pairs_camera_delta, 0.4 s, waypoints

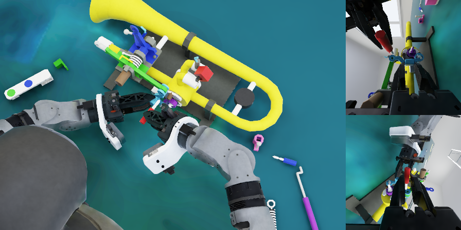R -46 5 888, -68 -31 66, -44 -55 -71, 10. L -47 -28 943, 98 -19 5, 3 38 92, 17. Camera 949, 0 -36 -93

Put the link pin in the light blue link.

R: position x=-1 y=-8 z=-3 rotation rx=+0.8 ry=-0.8 rz=-0.6 grip=-10 | L: rotation rx=+0.0 ry=+0.0 rz=+0.0 grip=-17
